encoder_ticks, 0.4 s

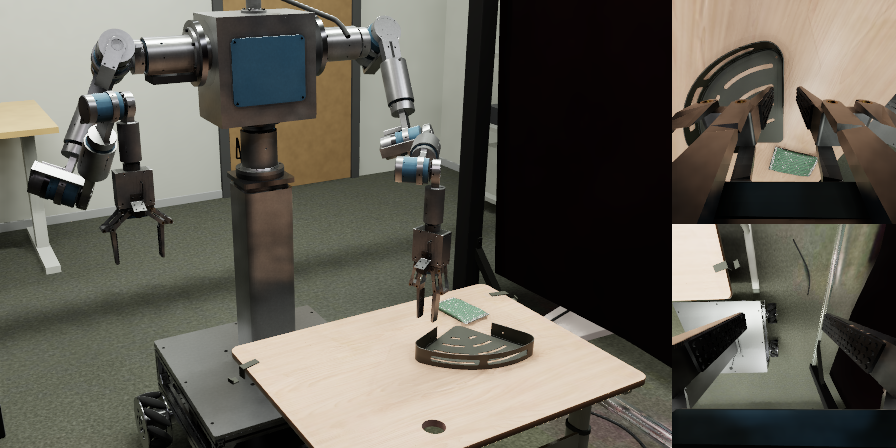R joints 119 -61 -85 -115 37 141 13, 295 -418 261, 4 -1 -100, -2 -100 1, 93. L joints -125 -97 132 -57 -19 86 27, 543 205 93, 2 -4 -100, -91 -42 -1, 31. Camera 1914 -770 933, -83 44 -34, 47 88 0
3404,1359,1082,739,2474,3653,2193,93,625,948,3549,1400,1828,3026,2357,31

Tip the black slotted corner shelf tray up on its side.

3404,1359,1082,739,2474,3653,2193,93,625,944,3549,1424,1832,3004,2357,30
